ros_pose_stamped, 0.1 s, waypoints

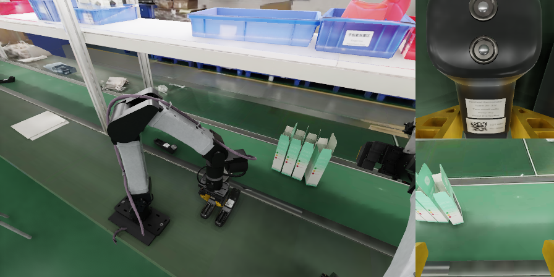R 274 -321 307, 84 2 -55, 1 -100 -2, 94. L 163 89 21, -2 0 -100, 0 -100 0, 35. Camera -233 -110 636, 69 39 -61, 49 -87 0
right_pose: {position: {x: 0.2740, y: -0.3207, z: 0.3067}, orientation: {x: -0.879, y: 0.001, z: -0.477, w: 0.013}}
right_gripper: {position: 0.0940}
left_pose: {position: {x: 0.1632, y: 0.0889, z: 0.0206}, orientation: {x: -1.000, y: -0.001, z: 0.009, w: 0.000}}
left_gripper: {position: 0.0347}

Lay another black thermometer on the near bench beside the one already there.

right_pose: {position: {x: 0.2741, y: -0.3208, z: 0.3068}, orientation: {x: -0.879, y: 0.001, z: -0.477, w: 0.013}}
left_pose: {position: {x: 0.1632, y: 0.0889, z: 0.0206}, orientation: {x: -1.000, y: 0.000, z: 0.007, w: 0.001}}
left_gripper: {position: 0.0481}
